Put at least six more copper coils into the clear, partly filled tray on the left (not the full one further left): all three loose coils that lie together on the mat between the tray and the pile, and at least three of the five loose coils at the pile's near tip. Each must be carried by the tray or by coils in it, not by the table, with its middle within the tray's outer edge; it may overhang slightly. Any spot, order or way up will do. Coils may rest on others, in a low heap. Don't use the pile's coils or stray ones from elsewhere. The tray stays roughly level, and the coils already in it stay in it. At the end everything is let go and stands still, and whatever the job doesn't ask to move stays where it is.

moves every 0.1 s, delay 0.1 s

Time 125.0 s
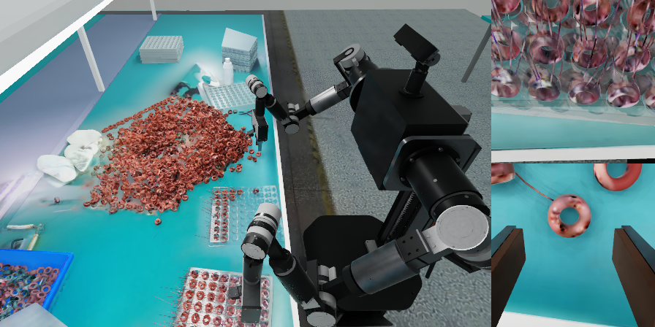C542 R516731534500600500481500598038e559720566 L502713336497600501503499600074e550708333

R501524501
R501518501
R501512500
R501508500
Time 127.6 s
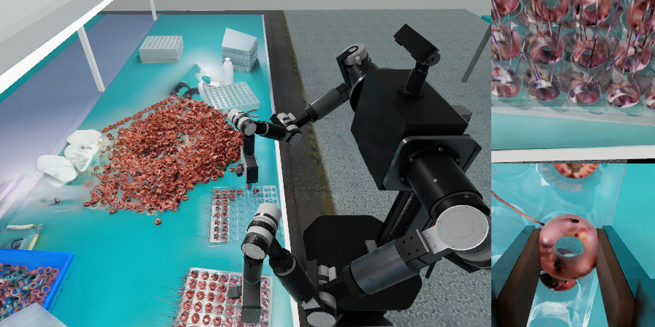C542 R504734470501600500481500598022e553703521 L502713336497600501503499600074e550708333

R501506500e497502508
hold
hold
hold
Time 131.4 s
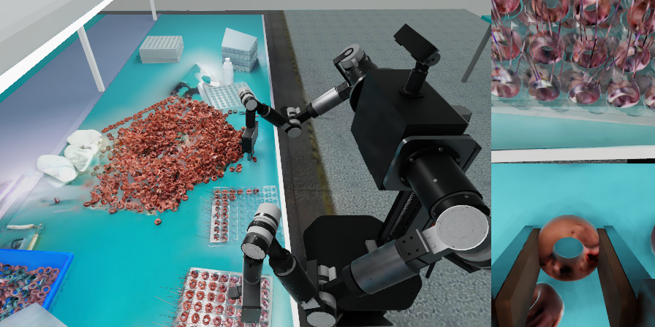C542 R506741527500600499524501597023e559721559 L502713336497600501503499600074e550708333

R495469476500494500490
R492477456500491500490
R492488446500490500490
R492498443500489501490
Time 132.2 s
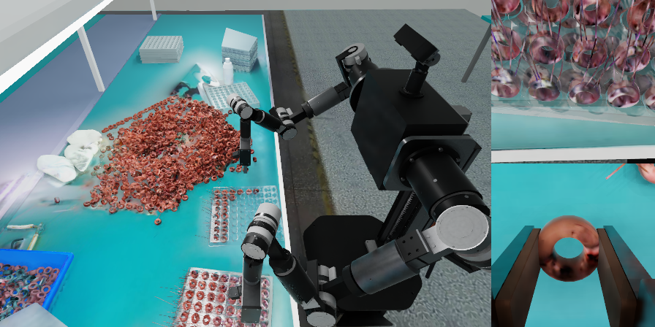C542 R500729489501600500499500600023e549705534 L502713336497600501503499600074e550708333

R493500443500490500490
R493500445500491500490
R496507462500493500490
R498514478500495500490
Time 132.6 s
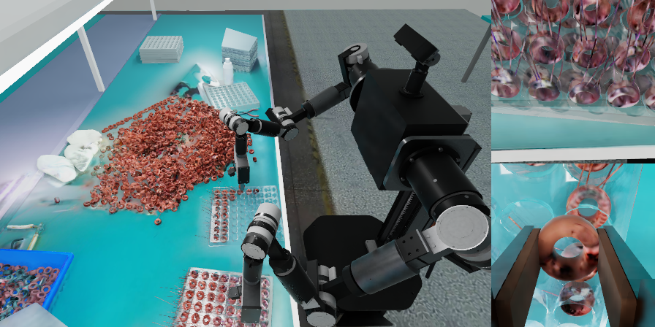C542 R496731466500600499485501599023e547695520 L502713336497600501503499600074e550708333

R499514490
R501510498
R501506500
hold
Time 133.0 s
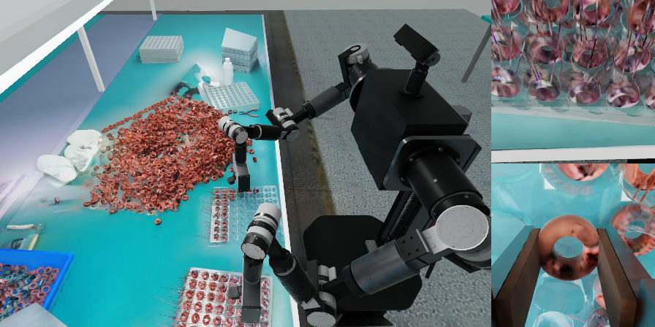C542 R496736461500600499481501598023e548695518 L502713336497600501503499600074e550708333

hold
hold
R500500500500500500514
R500499500500500500512
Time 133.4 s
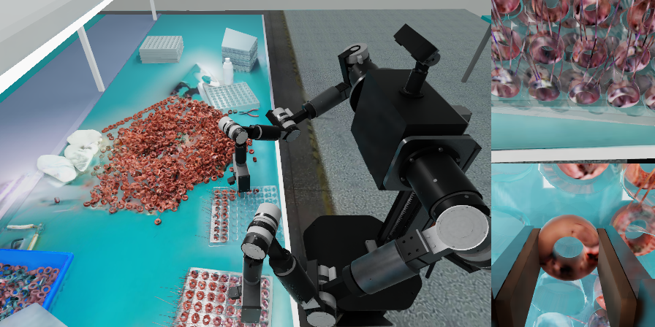C542 R496736461500600499481501598026e548695518 L502713336497600501503499600074e550708333

R499491500500500500508
R499482501500501500500
R494483522500508500500
R489487542500514500500
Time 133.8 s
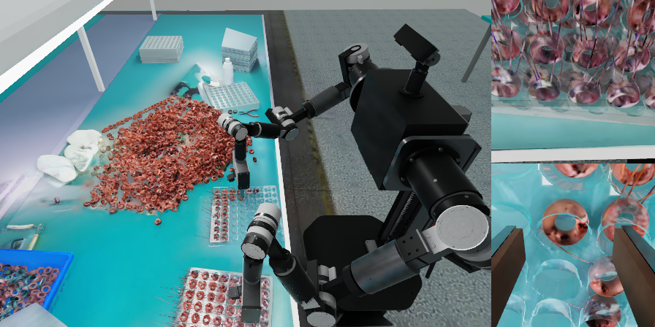C542 R495731464500600500484500599038e547694519 L502713336497600501503499600074e550708333

R485495554500516500500
R484501560500517500500
R484504561500517500500
R484504560500517500500
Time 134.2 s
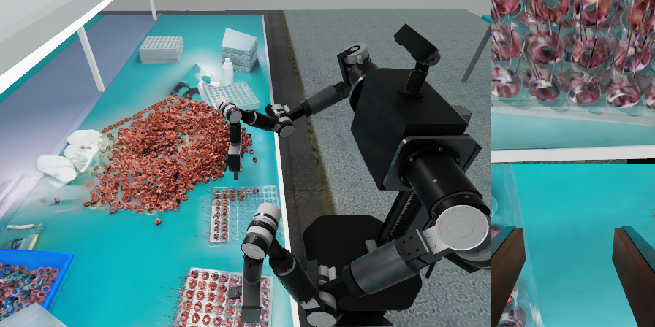C542 R489729487500600500509500600038e544699532 L502713336497600501503499600074e550708333

R488502548500512500500
R491502536500507500500
R495501518500503500500
R499500503
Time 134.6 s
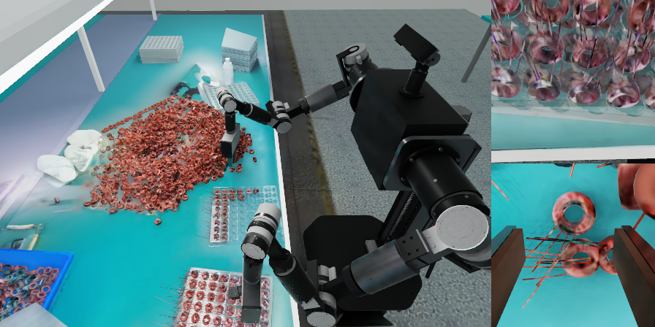C542 R484730506500600500524500597038e543702543 L502713336497600501503499600074e550708333

hold
hold
R500512500500505500500
R500525499500509500500
R501523499500506499500
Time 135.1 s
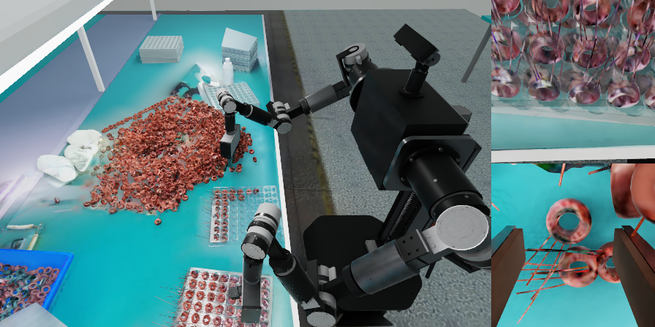C542 R485731506500600499527501596038e544703544 L502713336497600501503499600074e550708333

R500500500500500500500
R500500500
hold
hold
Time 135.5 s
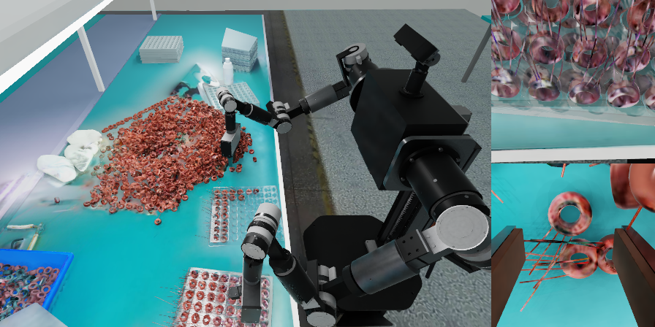C542 R485730506500600499527501596038e544703543 L502713336497600501503499600074e550708333

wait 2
R502500498503510506500
R503500496506520512500
R503503496505519512500
R502505498505518511500
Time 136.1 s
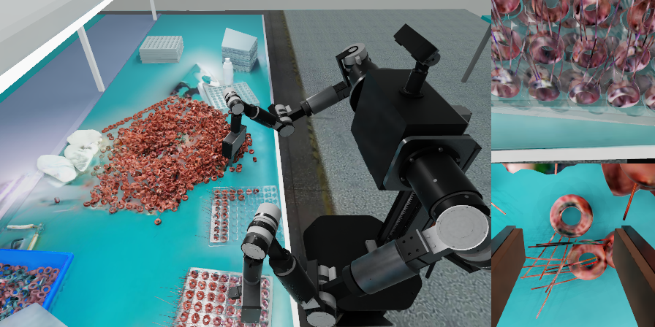C542 R485730505489599506546500589038e547706541 L502713336497600501503499600074e550708333

R500509500503510505500
R499512500
R498512501
R499512502
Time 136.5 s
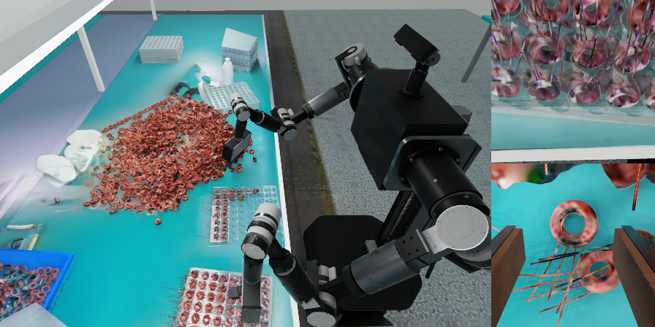C542 R485734505483598511556500583038e551710539 L502713336497600501503499600074e550708333

R500507501
hold
hold
hold
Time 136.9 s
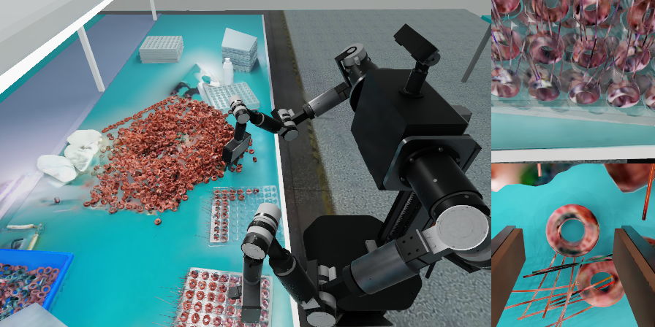C542 R485737505483598511556500583038e552711540 L502713336497600501503499600074e550708333

R499504501500500500494
R498508502500500500494
R499508502
R499508501
R499507500
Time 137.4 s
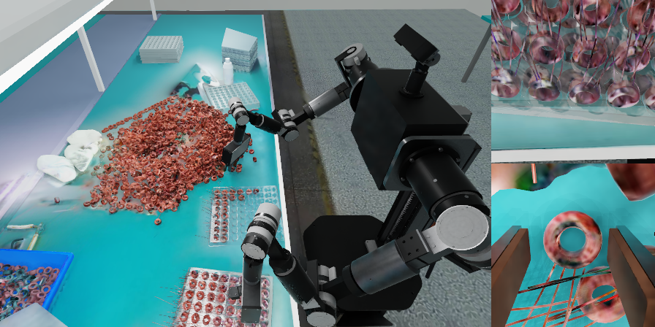C542 R484739506483598511556500583033e552712540 L502713336497600501503499600074e550708333

R499505501
R500503501500500500478
R500502500500500500478
R500501500500500500489
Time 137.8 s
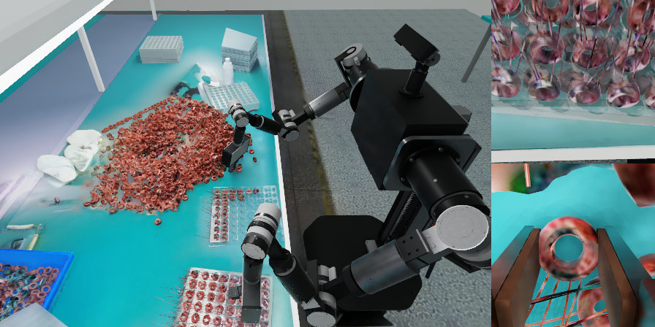C542 R484741506483598511556500583023e553712541 L502713336497600501503499600074e550708333

R500500500500500500489
R500500500500500500489
hold
R503484498500498500490
R506468495
R508470486500486498490
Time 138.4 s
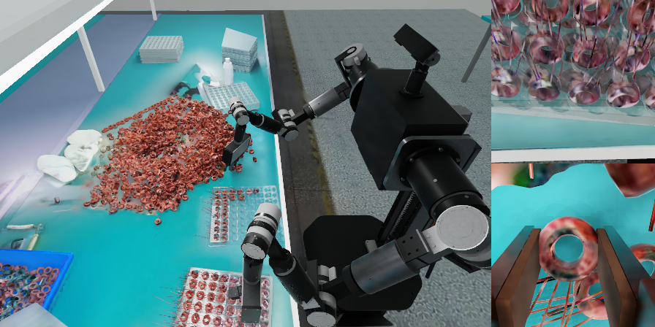C542 R485737505484598511555500583023e552711540 L502713336497600501503499600074e550708333

R510477479500475496490
R511487475500474497490
R512496471501473497490
R513499469501473496490
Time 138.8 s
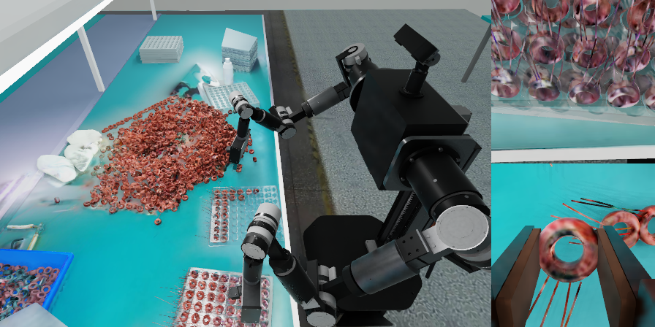C542 R491729494486599505517497599023e548706537 L502713336497600501503499600074e550708333

R512500469500474496490
R512500470501474496490
R513500470501473496490
R513500469500473496490
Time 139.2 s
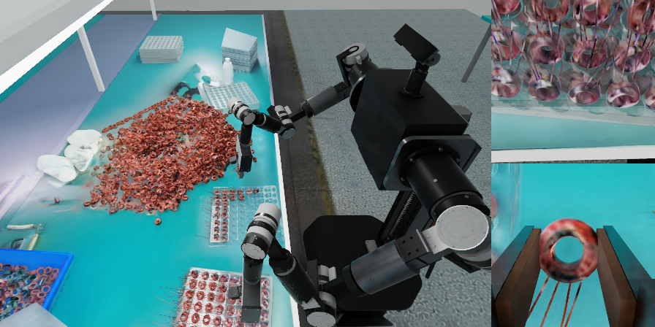C542 R495729482491600502480496598023e547703533 L502713336497600501503499600074e550708333

R513500469501474496490
R512500469501474496490
R512501469500473496490
R510507476500477496490
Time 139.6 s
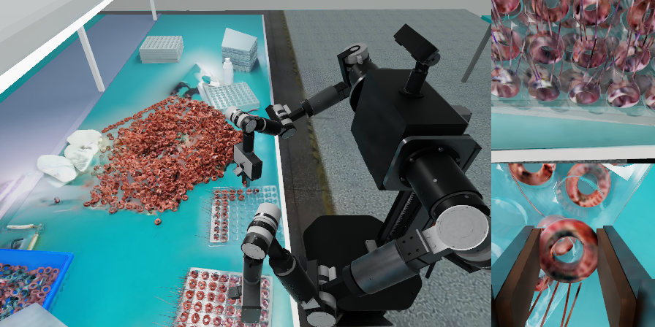C542 R502729467498600499437499578023e546698526 L502713336497600501503499600074e550708333

R508514482501482497490e505498487
R505513490501491499490e507503491
R503510497
R500505500
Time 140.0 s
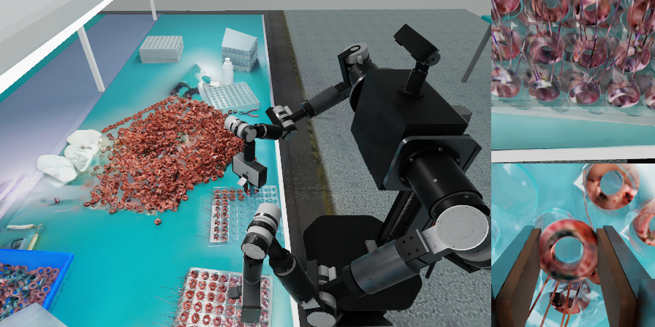C542 R504734462500600500425500567022e547697523 L502713336497600501503499600074e550708333

R500501500
hold
hold
R500500500500499500514
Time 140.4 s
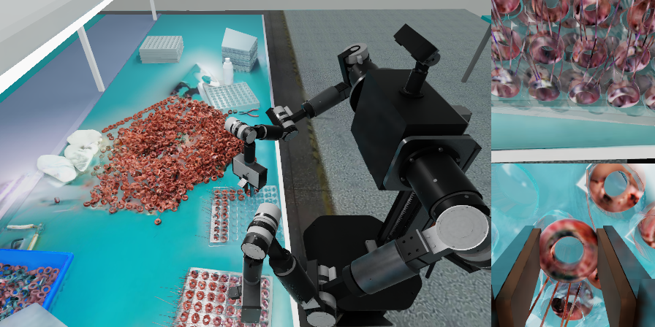C542 R504735462500600500425500567022e547698523 L502713336497600501503499600074e550708333

R500500500500499500512
R500491501500499500508
R499483501500498500500
R493485521500487500500
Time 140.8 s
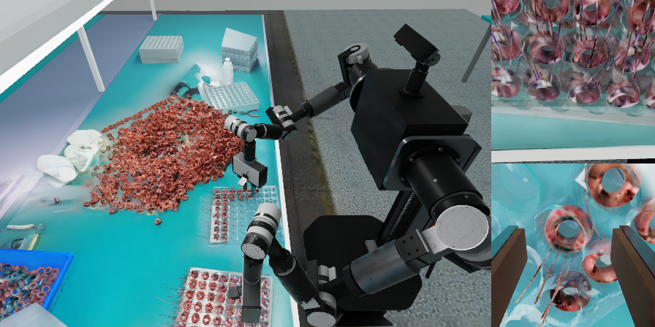C542 R504732462500600500425500566037e546697524 L502713336497600501503499600074e550708333

R489488541500477500500
R485495553500474500500
R483502559500471500500
R482504560500472500500e495510546
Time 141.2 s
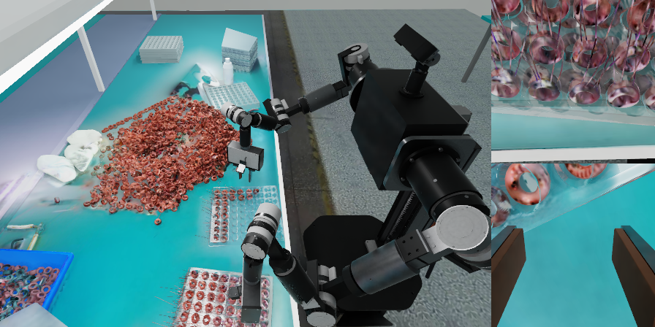C542 R498729483500600500404500529037e541698540 L502713336497600501503499600074e550708333

R483503560500472500500e498509544
R488503547500481500500
R491502535500491500500
R495501518500496500500
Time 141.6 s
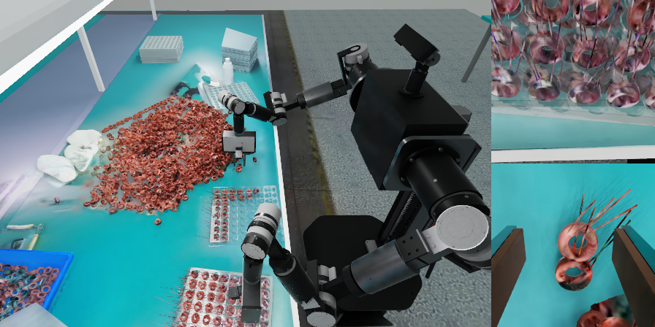C542 R493730503500600500400500501037e539700555 L502713336497600501503499600074e550708333

R499500504e502502499
Re502502496
hold
hold
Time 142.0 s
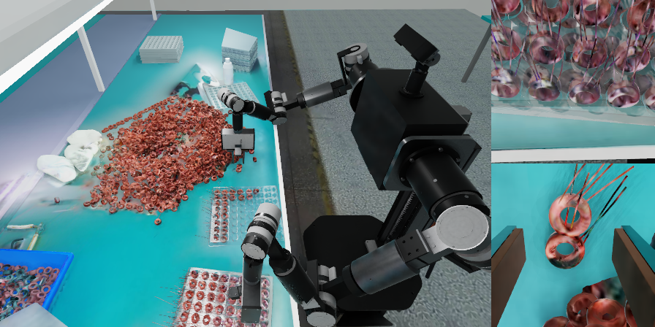C542 R492730506500600500400500499037e540701557 L502713336497600501503499600074e550708333

hold
R499513500
R499526500
R501525500
R501519500
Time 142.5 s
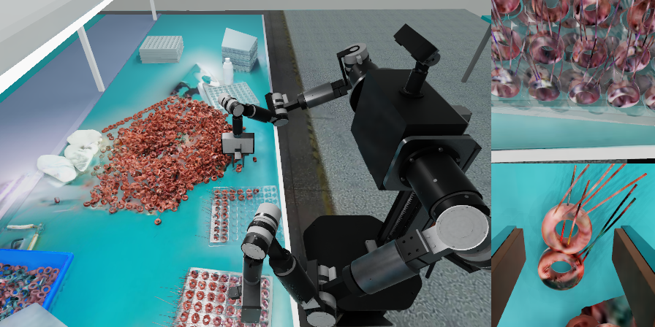C542 R492736505500600500400500498037e542704558 L502713336497600501503499600074e550708333

R500513501e509510494
R500509501e508509492
R501505499500500500473
R501501500500500500473
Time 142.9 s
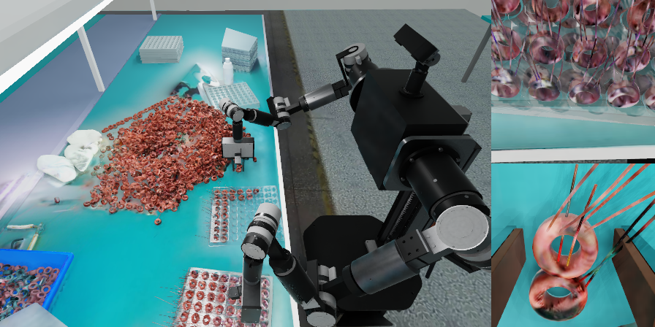C542 R492742506500600500400500499031e545707556 L502713336497600501503499600074e550708333

R501500500500500500488
R500500500500500500488
R500500500500500500488
hold
R501481498500498500490
R502463497500497500490
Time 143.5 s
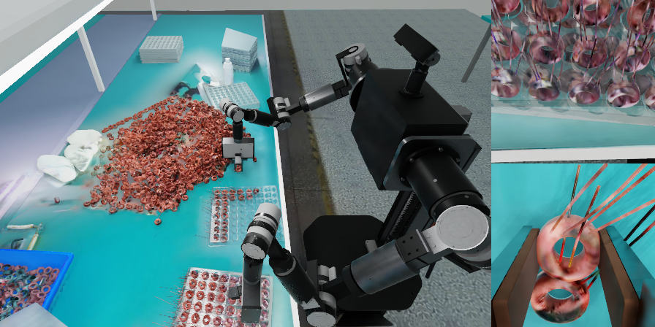C542 R492740506500600501400500498024e545707555 L502713336497600501503499600074e550708333

R515469479499487500490
R529480461500477500490
R535491454500475500490e508503466
R537499452499475501490e513507464
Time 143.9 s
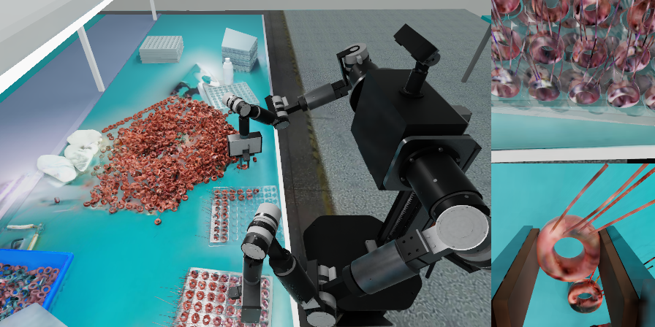C542 R501729494500600501404501474024e542703548 L502713336497600501503499600074e550708333

R539501452500475500490
R538501453500475500490
R527508466500482500490
R517516479500488500490
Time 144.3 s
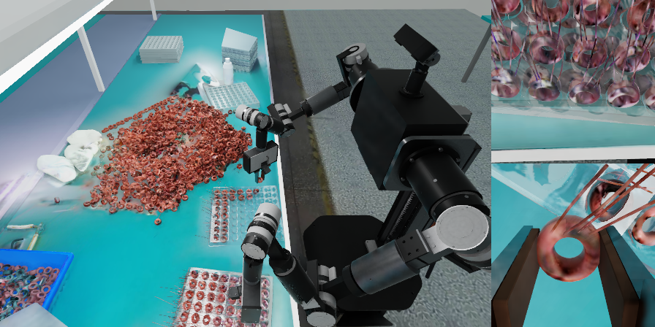C542 R516730475500600500419500441024e547704536 L502713336497600501503499600074e550708333

R509515490500494500490
R503512498
R501506499
Re504503497
